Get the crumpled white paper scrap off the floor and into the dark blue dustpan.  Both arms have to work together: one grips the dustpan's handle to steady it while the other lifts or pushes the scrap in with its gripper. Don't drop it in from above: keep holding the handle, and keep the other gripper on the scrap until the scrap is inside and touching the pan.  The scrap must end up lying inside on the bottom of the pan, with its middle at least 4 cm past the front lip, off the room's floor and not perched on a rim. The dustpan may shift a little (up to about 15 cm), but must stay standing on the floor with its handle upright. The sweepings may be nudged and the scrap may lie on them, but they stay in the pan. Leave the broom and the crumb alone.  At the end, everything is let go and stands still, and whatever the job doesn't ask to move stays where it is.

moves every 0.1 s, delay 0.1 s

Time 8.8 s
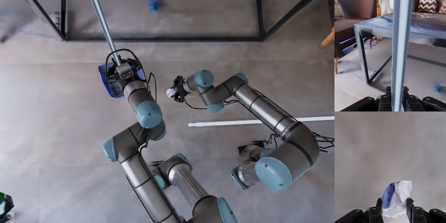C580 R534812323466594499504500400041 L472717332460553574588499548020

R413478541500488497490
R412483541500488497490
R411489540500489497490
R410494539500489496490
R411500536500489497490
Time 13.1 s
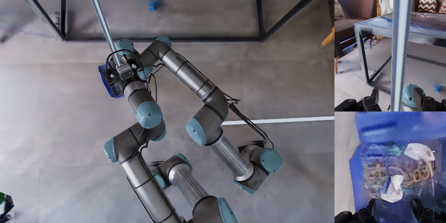C580 R459825350476597490535499406064 L473717331460553574588499548060

R507464504 L516489470500500500527
R505473503 L518487466500500500519
R504482502 L517488467500500500505
R502488501 L516489470
R501492501 L513491476
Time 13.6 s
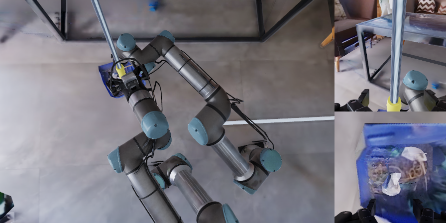C580 R461816351476597490535499406064 L477714323460553574588499548088

R501494501 L510493482
R500495501 L506495488
R500496501 L504497493
R500496501 L502498496
R500497501 L501499498
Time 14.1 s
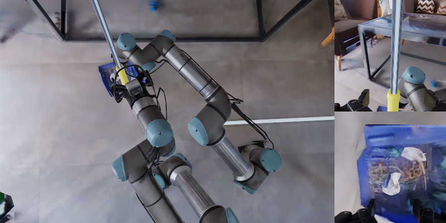C580 R461815351476597490535499406064 L480712318460553574588499548088

R500497501
R500497500
R500497500
R500498500
R500498500
R500498500
R500498500
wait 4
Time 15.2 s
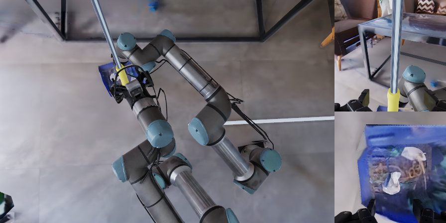C580 R461814351476597490535499406064 L480712317460553574588499548088

hold
hold
hold
hold
hold
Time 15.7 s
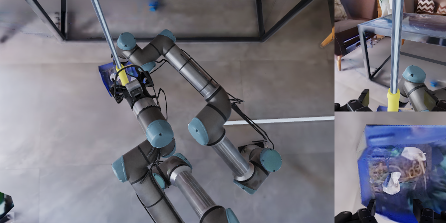C580 R461814351476596490535499406064 L480712317460553574588499548088

hold
hold
hold
hold
hold
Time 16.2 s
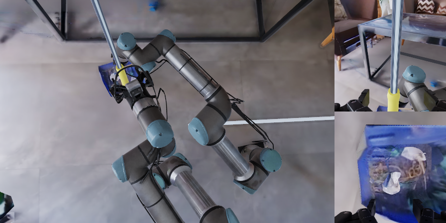C580 R461814351476597490535499406064 L480712317460553574588499548088

hold
hold
hold
hold
hold
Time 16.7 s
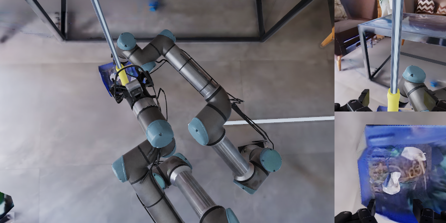C580 R461814351476597490535499406064 L480712317460553574588499548088

done
